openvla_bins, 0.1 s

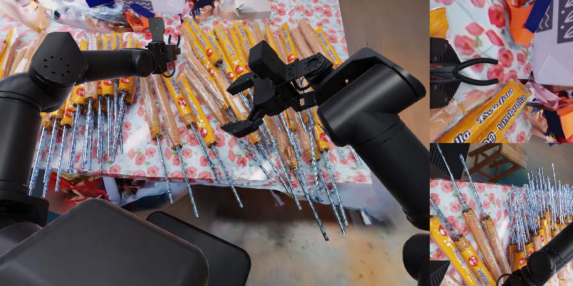R 20 -81 581, -70 18 69, 15 -91 39, 108. L -181 -395 948, 1 -42 91, 100 1 0, 20. Camera 753, 0 -39 -92

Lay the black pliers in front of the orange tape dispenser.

128 128 128 128 128 128 254 128 130 132 128 128 128 0
